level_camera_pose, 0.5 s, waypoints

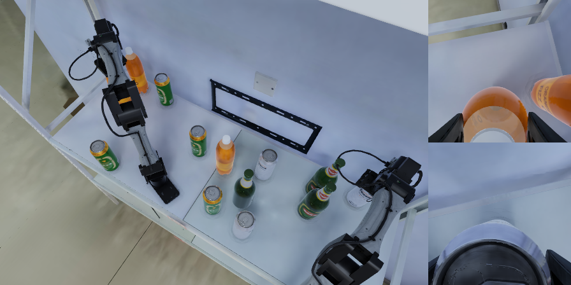R 551 892 327, 31 89 34, 73 1 -68, 71. L -418 802 795, -38 86 35, 66 0 75, 48. Camera 1029, 0 87 49, 100 0 0
R638723332531589534573501432071 L395701449462586535566500575048

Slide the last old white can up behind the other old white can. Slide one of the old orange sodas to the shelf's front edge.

R639717334537584539573500432026 L393696451459581542567496574000
